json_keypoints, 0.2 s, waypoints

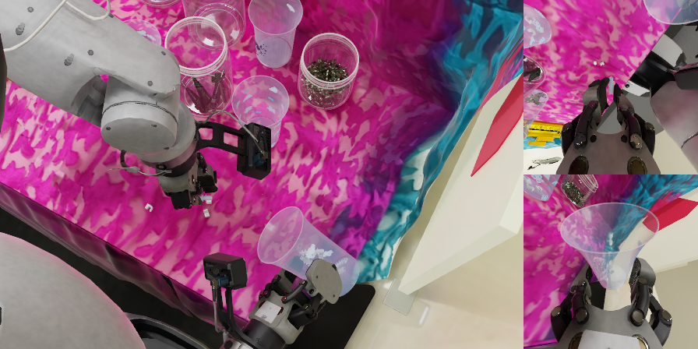R 300 -176 115, 99 -11 -12, 3 -61 79, 69. L 303 17 136, -6 -18 -98, -86 -48 14, 7. Camera 136 -182 946, 28 15 -95, 48 -88 0
{"right": {"points": [181.6, -161.7, 130.1, 298.7, -148.2, 80.1, 301.1, -202.9, 150.4]}, "left": {"points": [309.7, 38.4, 253.9, 291.1, 10.1, 138.0, 314.2, 23.0, 134.3]}}

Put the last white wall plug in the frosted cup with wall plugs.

{"right": {"points": [181.6, -161.8, 129.9, 299.2, -160.5, 95.7, 300.5, -190.6, 134.3]}, "left": {"points": [315.1, 13.1, 298.7, 290.5, -30.9, 189.3, 308.9, -24.7, 184.5]}}
